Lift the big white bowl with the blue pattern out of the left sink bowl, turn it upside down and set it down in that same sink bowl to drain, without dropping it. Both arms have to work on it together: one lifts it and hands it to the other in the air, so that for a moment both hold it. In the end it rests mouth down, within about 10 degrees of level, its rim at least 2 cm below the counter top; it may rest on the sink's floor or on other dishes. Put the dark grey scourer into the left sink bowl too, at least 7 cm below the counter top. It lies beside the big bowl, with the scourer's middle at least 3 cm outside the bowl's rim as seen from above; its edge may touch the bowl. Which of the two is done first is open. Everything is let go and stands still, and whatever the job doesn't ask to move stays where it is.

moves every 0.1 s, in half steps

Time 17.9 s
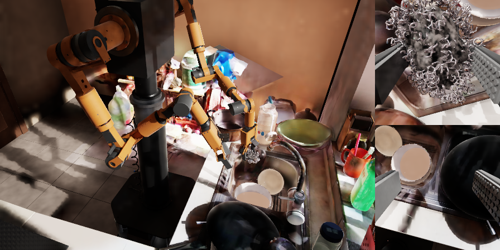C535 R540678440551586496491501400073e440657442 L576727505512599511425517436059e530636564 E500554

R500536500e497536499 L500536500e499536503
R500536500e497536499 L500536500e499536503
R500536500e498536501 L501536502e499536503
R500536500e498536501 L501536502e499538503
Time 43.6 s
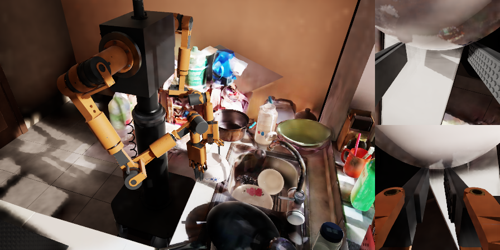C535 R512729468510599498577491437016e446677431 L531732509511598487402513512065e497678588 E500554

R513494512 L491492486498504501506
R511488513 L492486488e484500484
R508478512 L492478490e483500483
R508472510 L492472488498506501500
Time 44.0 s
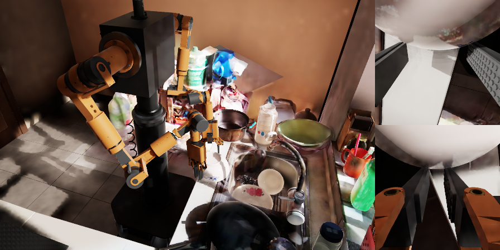C535 R511727469509600497577491437016e447677432 L530730510511599488401512512063e495678586 E500554

R511474507 L493474487
R509480507 L494482489496506501500
R510488509 L494490489496506501500
R510494509 L494496489
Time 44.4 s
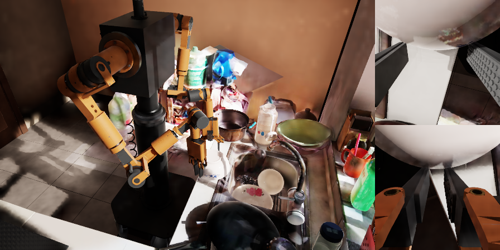C535 R512724469509600497577491437016e449677432 L530727510511599488401512512063e496678585 E500554

R510498509 L494498489
R509498507 L492498488
R509496507 L492498488
R510496509 L494498489
R510498509 L494498489
R509498507 L493498487
R509496507 L494498489
R510498509 L494498489
R510498509 L493498487
R509496507 L492498490
R509496507 L492498490
R510498509 L493498487
R525494504 L509496484
R542490498 L524492479498506501500
R559488492 L543488472497506499500
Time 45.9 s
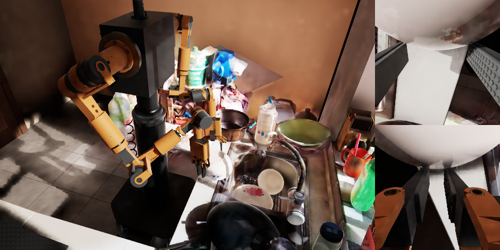C535 R516723467508600497577492437016e453675432 L535726509511599488401512512063e499677583 E500554

R572488487 L556488467496506499500
R582490486 L564492465496506501500
R584494485 L565496462498506501500
R587496482 L571496460498506501500e575472484
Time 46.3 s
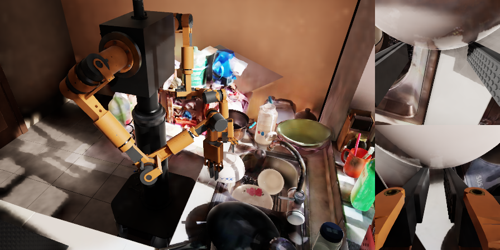C535 R531722462508600497577492437016e463671430 L549725504511599488401512512063e509672578 E500554

R588498484 L571498460496506501500e581468488
R588496486 L573498461497506499500
R586496484 L569496461497506499500
R586496484 L569496461496506501500e569458486
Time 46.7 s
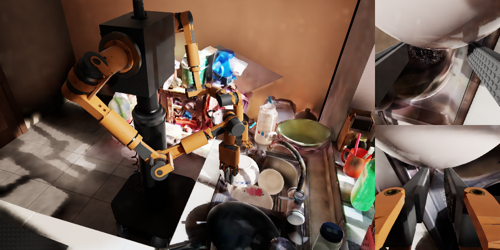C535 R547723457508600497577492437016e474664429 L566726498511599488401512512063e523665574 E500554

R588496484 L571496460496506501500e576452488
R582506486 L568504463497506499500
R578514487 L563516463497506499500
R554534496 L537538472496506501500
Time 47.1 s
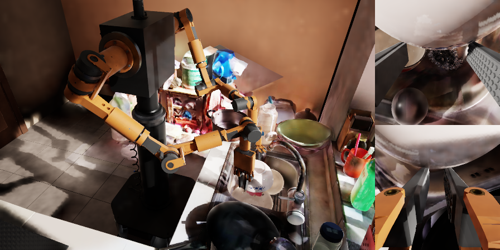C535 R562727452509600497577492437016e483658429 L580729493511599488402512513063e535657571 E500554

R534554501 L516554479496504501500e524484502
R519560506 L501562485e519490506
R515562507 L502564487497506499500
R513564508 L497564486497506499500
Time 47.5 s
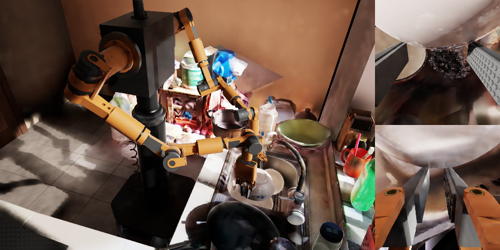C535 R564741451509600497577491437016e483657431 L583743493511599488402512513063e537655571 E500554

R513562508 L495562485498506501500
R512562509 L495564487498506501500
R510560509 L495560487
R508548510 L493548487e503490484
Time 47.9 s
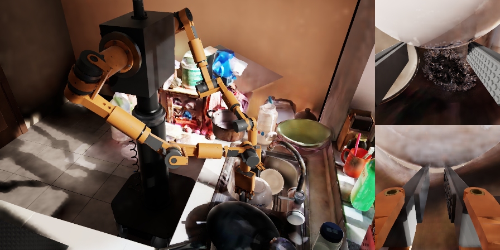C535 R564755451509600497577492437016e483657434 L582757493510599488402512514062e536654567 E500554

R508534510 L493534486e505488485
R510514509 L495514487
R510498509 L495500487
R512496509 L495498487
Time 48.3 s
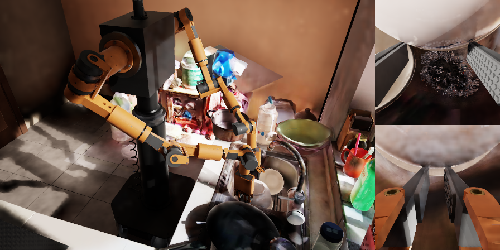C535 R564758451509600497577491437016e484657435 L582760493510599488402512514062e536653566 E500554

R512496509 L495498487
R510494509 L495498487
R510496509 L493498487
R509496507 L493496487
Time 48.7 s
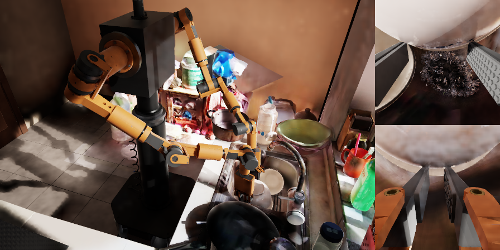C535 R564758451509600497577492437016e484657435 L583761493510599488402512514062e536653566 E500554

R509496507 L495496487
R510496509 L495498487
R510496509 L493498487
R510496509 L494498489
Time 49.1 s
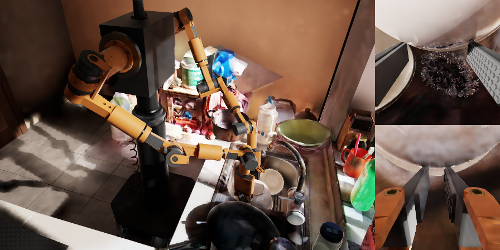C535 R564758451509600497577491437016e484657435 L583760493510599488402512514062e536653566 E500554

R509496507 L495498487
R509496507 L493498487
R510496509 L493496487
R510496509 L495496487
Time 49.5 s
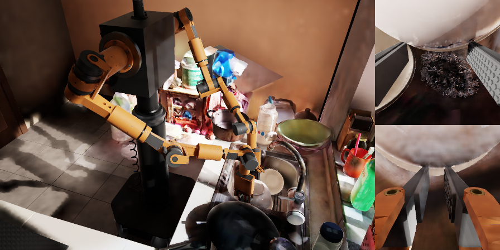C535 R564758451509600497577491437016e484657435 L582760493510599488402512514062e536653566 E500554

R510496509 L496498489
R510496509 L494498489
R509502507 L493502486
R506506506 L492508484
R504512505 L490514484
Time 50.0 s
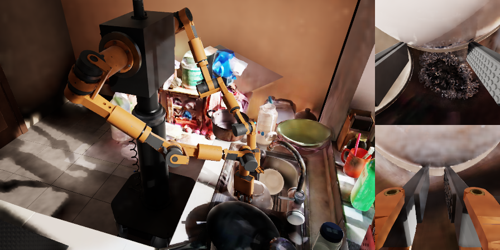C535 R564759451509600497577492437016e484657435 L582762493510599488402512514062e536653565 E500554

R504516505 L488516485
R506514506 L490516484
R509514507 L495514485
R510514509 L495514487
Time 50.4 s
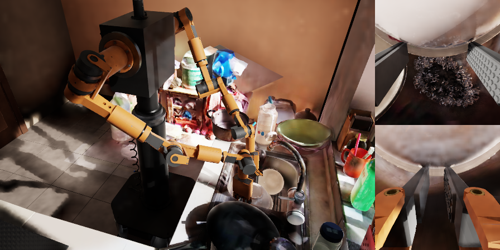C535 R563764450509600497577491437016e484657435 L581766492510599488402512514062e535651562 E500554

R510512509 L495514487
R510508509 L495510485
R500500500500500500500 L500500500500500500500
R500500500500500500500 L500500500
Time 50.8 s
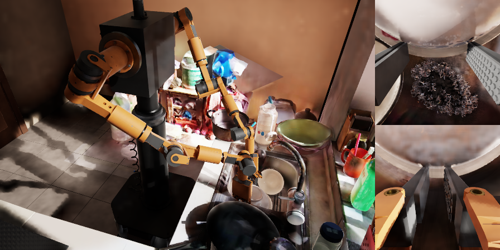C535 R562764449507600496579492439016e484657435 L580767490510599486402512514061e535650560 E500554

R527488533508502493500 L496494495
R510486511 L499490496
R506484506 L496498495
R506488504 L497498492
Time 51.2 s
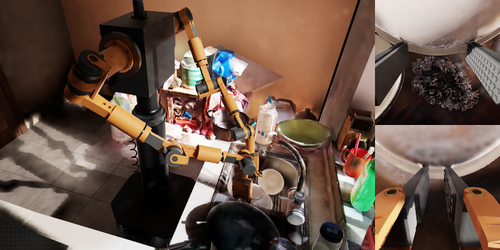C535 R562763450508600497578492438016e484657435 L581767491510599488402512514061e535651560 E500554

R506494504 L497498492
R506498506 L497498492
R506498506 L497498492
R506498504 L497498492
R506498504 L497498492
R505496502501502497500 L499500496
R504496499502504495500 L502500499496504499500
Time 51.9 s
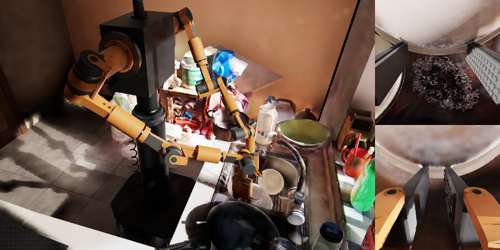C535 R562762450509600498578492438016e483658435 L581767491510599487402512514061e535651561 E500554

R502498495502504495500 L505498502496506499500
R499500490502502495500 L505500507496506501500
R499500492 L504500505
R498502494501502497500 L504500505
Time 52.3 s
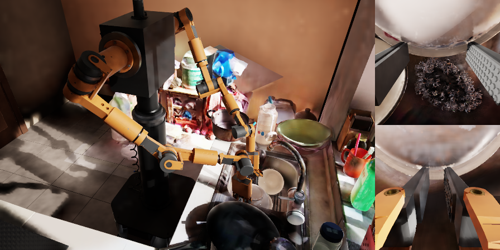C535 R563761450513599500577490437016e479661433 L581766491509598483402512518061e536653565 E500554

L504500505
hold
hold
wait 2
R500486500 L500486500
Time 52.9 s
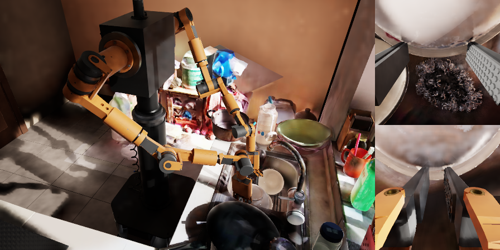C535 R564760450514599500576489436016e479661432 L581765490509598483402512518061e536653566 E500554

R500472500 L499472503
R498456501 L499456504
R498442501 L499446504500498500500
R496424499 L498428505
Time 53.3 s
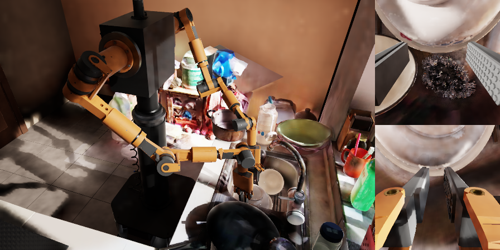C535 R564749450514599500576489436016e478662430 L581754490509598482402512517061e537656571 E500554

R491410499499498503500 L494410506
R484404502 L490406508
R478404504 L487408511
R463406505500500500540 L473406518500500500514
